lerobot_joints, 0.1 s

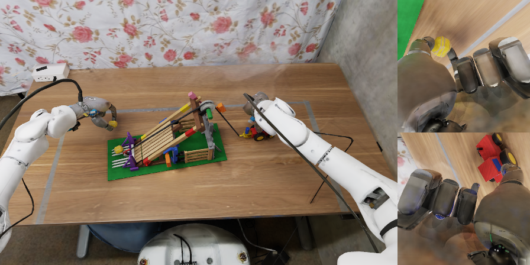R joints -23 -53 -48 -105 -64 -6 54, 613 -269 92, 7 -49 -87, -99 -12 -1, 49, tips -50 -135 242, -47 -194 242, -19 -148 138, 2 -149 134, 22 -157 126. L joints 19 50 42 -70 36 -16 -24, 662 292 57, -2 -3 -100, 100 2 -2, 24, tips -71 152 225, -71 186 226, -35 155 127, -17 158 124, 2 165 116. Camera 33 -8 896, 56 -3 -83, -6 -100 0
{"right_j1.pos": -22.7, "right_j2.pos": -53.0, "right_j3.pos": -47.8, "right_j4.pos": -105.4, "right_j5.pos": -63.8, "right_j6.pos": -6.3, "right_j7.pos": 54.2, "right_grip.pos": 53, "right_thumb_x.pos": -50.5, "right_thumb_y.pos": -134.7, "right_thumb_z.pos": 241.6, "right_index_x.pos": -46.7, "right_index_y.pos": -194.1, "right_index_z.pos": 242.1, "right_middle_x.pos": -18.6, "right_middle_y.pos": -147.5, "right_middle_z.pos": 138.3, "right_ring_x.pos": 2.3, "right_ring_y.pos": -149.2, "right_ring_z.pos": 133.8, "right_little_x.pos": 22.3, "right_little_y.pos": -156.5, "right_little_z.pos": 126.1, "left_j1.pos": 19.3, "left_j2.pos": 49.7, "left_j3.pos": 42.2, "left_j4.pos": -69.9, "left_j5.pos": 35.6, "left_j6.pos": -15.6, "left_j7.pos": -23.9, "left_grip.pos": 25, "left_thumb_x.pos": -70.7, "left_thumb_y.pos": 152.1, "left_thumb_z.pos": 225.0, "left_index_x.pos": -70.8, "left_index_y.pos": 185.9, "left_index_z.pos": 225.8, "left_middle_x.pos": -35.1, "left_middle_y.pos": 155.0, "left_middle_z.pos": 127.3, "left_ring_x.pos": -16.7, "left_ring_y.pos": 158.2, "left_ring_z.pos": 123.7, "left_little_x.pos": 1.6, "left_little_y.pos": 164.7, "left_little_z.pos": 116.3}

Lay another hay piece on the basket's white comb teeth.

{"right_j1.pos": -22.7, "right_j2.pos": -53.0, "right_j3.pos": -47.8, "right_j4.pos": -105.4, "right_j5.pos": -63.8, "right_j6.pos": -6.3, "right_j7.pos": 54.2, "right_grip.pos": 55, "right_thumb_x.pos": -50.4, "right_thumb_y.pos": -134.8, "right_thumb_z.pos": 241.6, "right_index_x.pos": -46.6, "right_index_y.pos": -193.9, "right_index_z.pos": 242.1, "right_middle_x.pos": -18.6, "right_middle_y.pos": -147.4, "right_middle_z.pos": 138.3, "right_ring_x.pos": 2.2, "right_ring_y.pos": -149.3, "right_ring_z.pos": 133.6, "right_little_x.pos": 22.3, "right_little_y.pos": -156.7, "right_little_z.pos": 125.9, "left_j1.pos": 33.5, "left_j2.pos": 59.0, "left_j3.pos": 34.5, "left_j4.pos": -92.0, "left_j5.pos": 28.9, "left_j6.pos": -3.4, "left_j7.pos": -26.5, "left_grip.pos": 0, "left_thumb_x.pos": -70.7, "left_thumb_y.pos": 152.1, "left_thumb_z.pos": 225.0, "left_index_x.pos": -70.8, "left_index_y.pos": 185.9, "left_index_z.pos": 225.8, "left_middle_x.pos": -35.1, "left_middle_y.pos": 155.0, "left_middle_z.pos": 127.3, "left_ring_x.pos": -16.7, "left_ring_y.pos": 158.2, "left_ring_z.pos": 123.7, "left_little_x.pos": 1.6, "left_little_y.pos": 164.7, "left_little_z.pos": 116.3}
